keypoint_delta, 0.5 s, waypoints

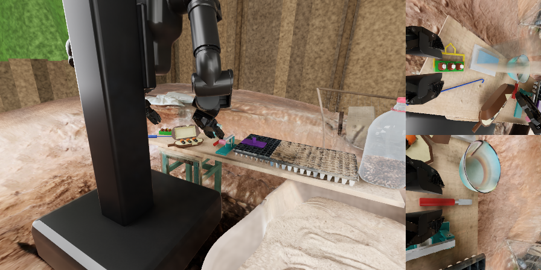R 78 402 1137, 37 73 58, 85 -2 -52, 31. L -287 364 1330, 63 77 -10, -16 0 -99, 30. Camera 447, 0 32 95, 100 0 0

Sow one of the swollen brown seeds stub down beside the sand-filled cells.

R500492502494499504502500500 L500500500499500496501500505
